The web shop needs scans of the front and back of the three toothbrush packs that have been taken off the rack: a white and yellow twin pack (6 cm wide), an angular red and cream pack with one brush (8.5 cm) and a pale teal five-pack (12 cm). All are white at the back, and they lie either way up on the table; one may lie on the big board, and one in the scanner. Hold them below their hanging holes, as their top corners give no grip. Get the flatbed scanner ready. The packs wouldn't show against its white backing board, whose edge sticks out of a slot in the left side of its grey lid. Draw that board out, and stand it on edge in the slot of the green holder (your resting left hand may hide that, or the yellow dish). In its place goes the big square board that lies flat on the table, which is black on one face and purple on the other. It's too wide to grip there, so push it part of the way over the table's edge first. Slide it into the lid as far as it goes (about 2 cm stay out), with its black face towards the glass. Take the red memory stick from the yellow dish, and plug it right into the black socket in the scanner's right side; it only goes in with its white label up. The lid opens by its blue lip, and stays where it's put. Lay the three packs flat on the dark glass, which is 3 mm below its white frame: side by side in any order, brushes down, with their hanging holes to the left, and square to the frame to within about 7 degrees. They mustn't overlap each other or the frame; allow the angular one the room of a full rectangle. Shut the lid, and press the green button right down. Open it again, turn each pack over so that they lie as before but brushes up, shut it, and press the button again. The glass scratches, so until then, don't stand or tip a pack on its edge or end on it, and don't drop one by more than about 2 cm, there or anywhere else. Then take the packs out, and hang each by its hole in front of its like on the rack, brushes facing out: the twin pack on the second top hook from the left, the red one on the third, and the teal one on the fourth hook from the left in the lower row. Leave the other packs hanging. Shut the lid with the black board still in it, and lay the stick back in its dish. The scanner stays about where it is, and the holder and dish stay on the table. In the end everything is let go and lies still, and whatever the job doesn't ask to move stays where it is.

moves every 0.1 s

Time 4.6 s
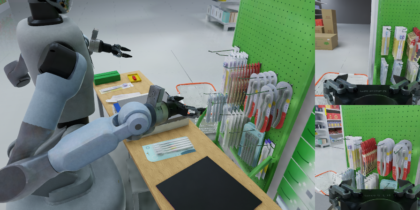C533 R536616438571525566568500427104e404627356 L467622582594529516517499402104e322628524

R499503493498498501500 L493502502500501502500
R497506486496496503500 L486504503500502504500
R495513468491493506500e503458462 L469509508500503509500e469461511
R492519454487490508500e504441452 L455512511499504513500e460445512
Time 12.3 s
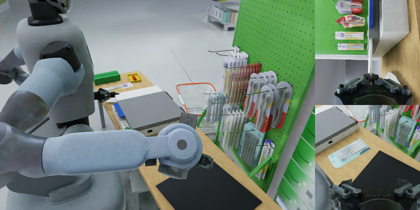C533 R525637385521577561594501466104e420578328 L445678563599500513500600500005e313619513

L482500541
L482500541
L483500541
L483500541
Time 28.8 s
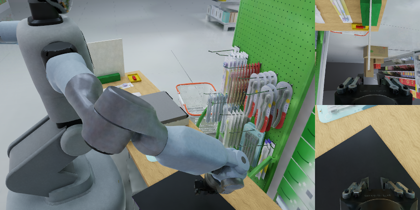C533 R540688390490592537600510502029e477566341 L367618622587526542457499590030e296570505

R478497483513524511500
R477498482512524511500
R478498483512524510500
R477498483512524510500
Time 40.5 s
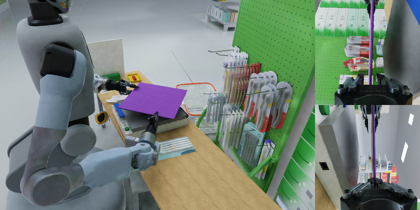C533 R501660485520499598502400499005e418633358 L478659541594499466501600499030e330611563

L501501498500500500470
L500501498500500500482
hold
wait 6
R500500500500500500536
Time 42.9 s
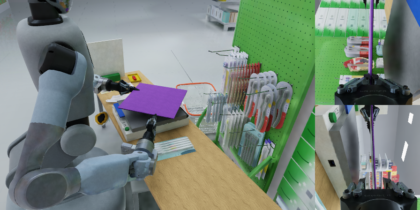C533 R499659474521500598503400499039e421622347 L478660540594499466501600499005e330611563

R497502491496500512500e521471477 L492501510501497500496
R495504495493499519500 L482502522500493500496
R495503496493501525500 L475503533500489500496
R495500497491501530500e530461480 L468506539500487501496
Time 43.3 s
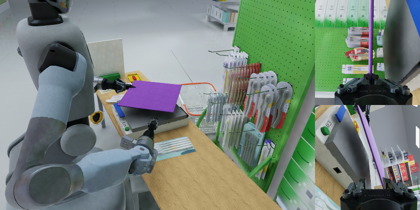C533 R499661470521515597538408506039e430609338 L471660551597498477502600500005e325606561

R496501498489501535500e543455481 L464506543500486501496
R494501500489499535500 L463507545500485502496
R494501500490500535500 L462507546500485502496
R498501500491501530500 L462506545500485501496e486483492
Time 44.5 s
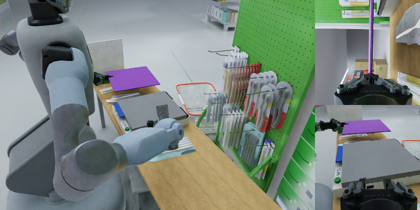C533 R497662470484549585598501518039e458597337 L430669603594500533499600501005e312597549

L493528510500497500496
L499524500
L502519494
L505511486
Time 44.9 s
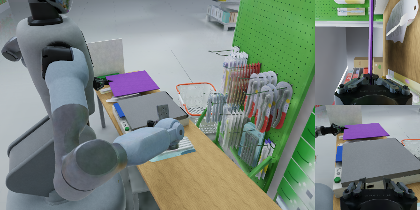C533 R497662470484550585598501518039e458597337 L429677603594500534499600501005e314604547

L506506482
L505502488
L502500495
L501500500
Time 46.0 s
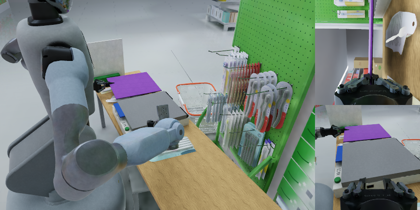C533 R497662470484550585598501518039e458597337 L432677598594500534500600501005e313605545

L504500492
L504501491
L502502493
L500503495
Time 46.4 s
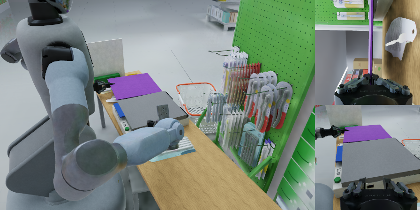C533 R497662470484550585598501518039e458597337 L434678595594500534499600500005e313605545

L500503497
L501503497
L503501497
L504500495
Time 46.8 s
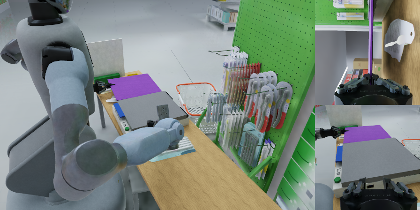C533 R497662470484550585598501518039e458597337 L434678594594500534499600501005e313606545

L506499496
L508499497
L506499494
L503500490500499500496
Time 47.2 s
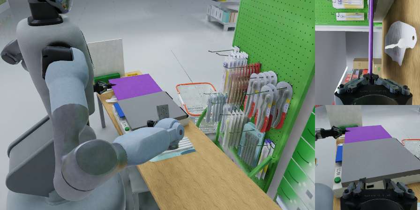C533 R497662470484550585598501518039e458597337 L436678593594500534499600501005e313607544

L502499487500498500496
L502500486499498500496
L502500485499498500496
L503500485499498500496
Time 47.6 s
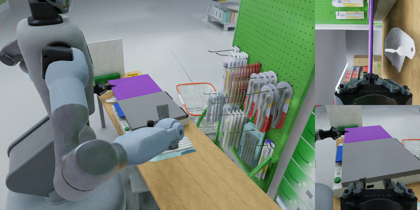C533 R497662470484550585598501518039e458597337 L436678590593500538499600501005e312607541

L503500489
L503500493
L502499495
L502499495
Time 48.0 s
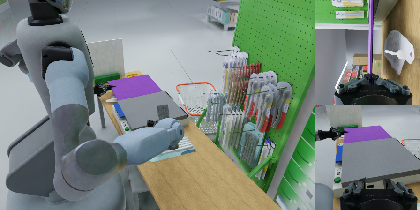C533 R497662470484550585598501518039e458597337 L436678588592501539499600501005e312607540

L502500495
L502500496
L502500496
L502500496
L502500496
L501500497
L501500498
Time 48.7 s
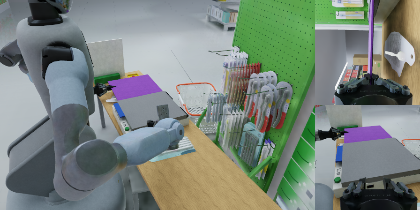C533 R497662470484550585598501518039e458597337 L436678587592501539499600500005e312608539

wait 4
L506500485
L512500472
L514500467
L514500469
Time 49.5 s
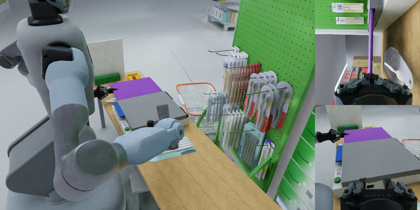C533 R497662470484550585598501518039e458597337 L440678578593501538499600500005e312609536

L513500469
L513500469
L513500471
L513500471
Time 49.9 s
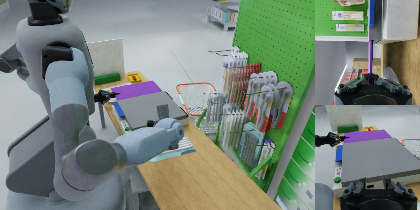C533 R497662470484550585598501518039e458597337 L446678562593501537499600500005e312613531

L513500471
L513500471
L507500485500499500516
L502500498500499500516
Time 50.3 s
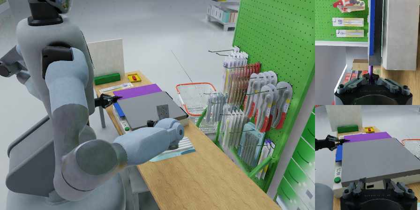C533 R497662470484550585598501518039e458597337 L451678552593501537499600499007e313617526

L499501504501499500513
L498502504
L498502504
L498502504
L498502503
L498502503
L498502504
L498501504
L498502504
L498501503
L498501503
L498501503
L498501503
L498501503
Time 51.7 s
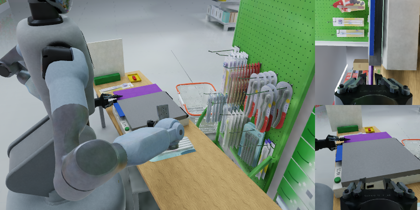C533 R497662470484550585598501518039e458597337 L451678553593500538500600500020e313617526

L498501503
L499501502
hold
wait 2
L497500506
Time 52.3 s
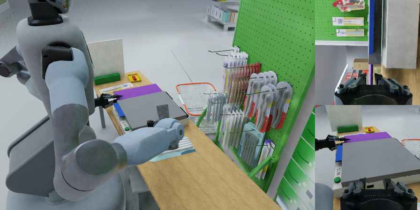C533 R497662470484550585598501518039e458597337 L450678554592500538499600500020e313616527

L494500511500501500500
L488500523500503500500
L483501534501503500500
L479501543502504501500
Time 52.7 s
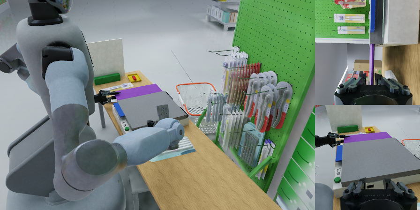C533 R497662470484550585598501518039e458597337 L447677562593500536500600500020e312613531

L477502546501504501500
L483502540501506502500
L491502530500509503500
L501500521500514504500
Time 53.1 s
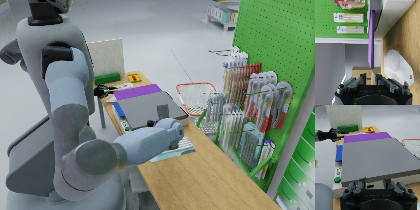C533 R497662470484550585598501518039e458597337 L441678578597502524498600500020e313605545

L508501515500518505500
L512500509500516505500
L513500505500513505500
L511500495500508503480
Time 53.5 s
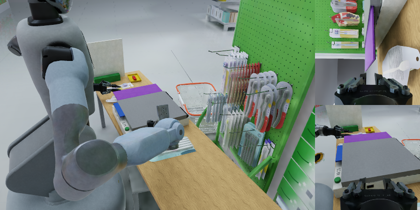C533 R497662470484550585598501518039e458597337 L445678580600508505492600500020e318600557

L509500491501503501480
L509501484500501500489
L510500482
L512500476
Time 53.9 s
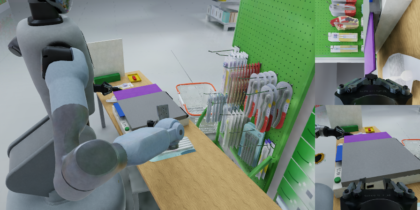C533 R497662470484550585598501518039e458597337 L449678575600509503491600501000e318601556

L513500471
L514499467
L515498467
L514498469
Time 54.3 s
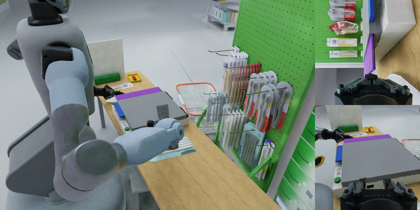C533 R497662470484550585598501518039e458597337 L453679565600509503491600501000e318604553

L513498472
L510498478
L508498482
L506498486
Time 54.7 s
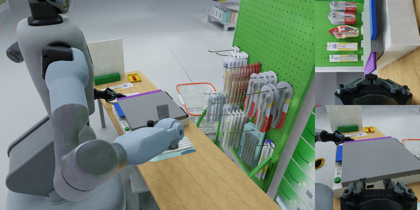C533 R497662470484550585598501518039e458597337 L457678556600509503491600501000e317607550

L505498488
L503499493
L502499496
L501499497
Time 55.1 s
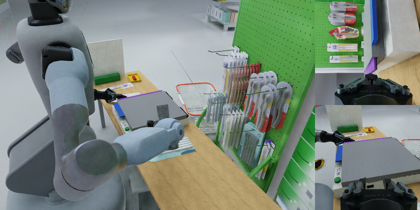C533 R497662470484550585598501518039e458597337 L458678554600509503491600501000e317607550

L501499497
L501500497
L501500497
L501499497
L500500497
L500500497
L500500497
L500500497
L500500497
L500500497
L493500507
L486501516
L471503512500501501500
L461503501501501502500
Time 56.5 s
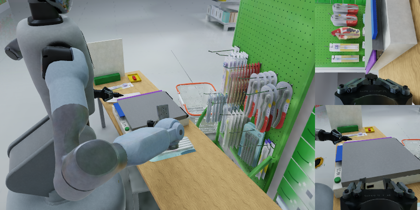C533 R497662470484550585598501518039e458597337 L450677556600508501492600501000e316602552

L453504491500502502500
L450503487500502502500
L460504500500500507500
L471503514500499511500
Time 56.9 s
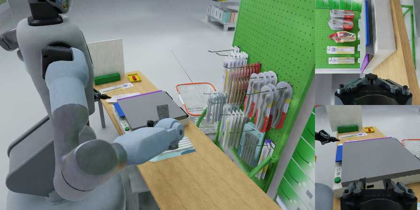C533 R497662470484550585598501518039e458597337 L434679553599513499487599500000e311592552

L495498538501496517538
L510500555500493523538
L521493560500493523530
L521493560501493524511
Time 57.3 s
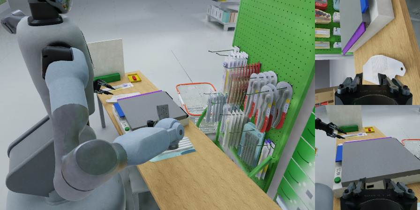C533 R497662470484550585598501518039e458597337 L436681576588547508453588496037e316572565

L521493562501492524500
L523490563501492523500
L524490564501493523500
L526490566501492524500
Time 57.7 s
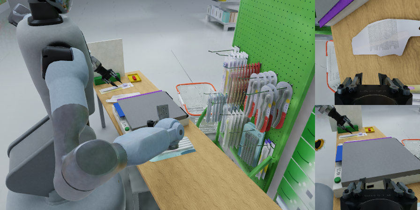C533 R497662470484550585598501518039e458597337 L442682600562577517424564488038e324568572

L527489569502492523500
L526489570502492523500
L524492572502491524500
L524492572501491524500
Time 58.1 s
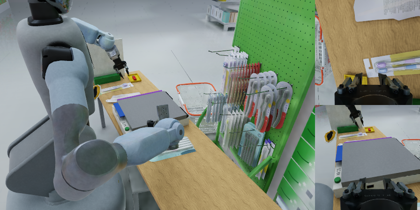C533 R497662470484550585598501518039e458597337 L450681625527594522408532479038e351567589

L523492572501490524500
L521492574502490524500
L516501560502492519500
L508511545502493513500
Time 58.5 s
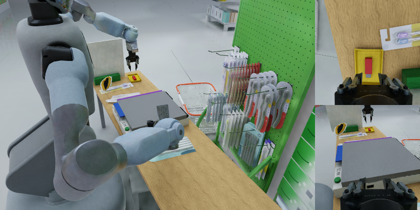C533 R497662470484550585598501518039e458597337 L458680648496597524405504469038e387563596

L498516525501495507500
L497514511501498502500
L498508503
L501503500
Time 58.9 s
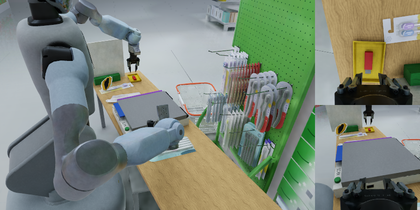C533 R497662470484550585598501518039e458597337 L457685653491596525406500467038e395566595

L503499500
L502499499
L502500499
L502500500
L502499500
L502499500
L502499500
hold
L502499500
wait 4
L503511500499501500500
L504522500499502500500
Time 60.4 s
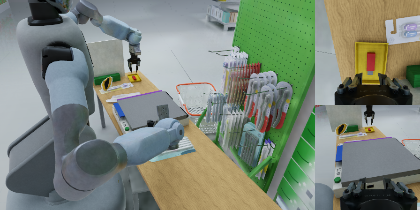C533 R497662470484550585598501518039e458597337 L458687653492597524405500468038e396567595

L500520500
L496511501
L497506501
L498507500
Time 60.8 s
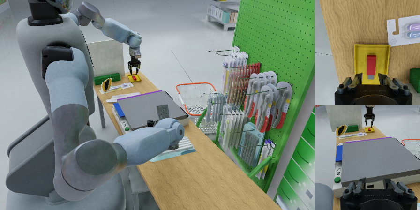C533 R497662470484550585598501518039e458597337 L458691653492597524405500468038e398569595

L499508500
L498509500
L498509500
L498509500
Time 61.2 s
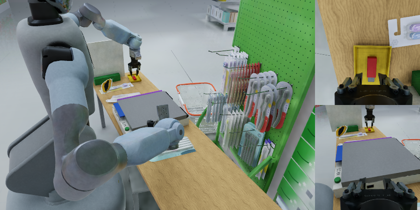C533 R497662470484550585598501518039e458597337 L458694653492597524405500468038e400571594

L498507500
L498505500
L498503500500500500462
L498502500500500500462
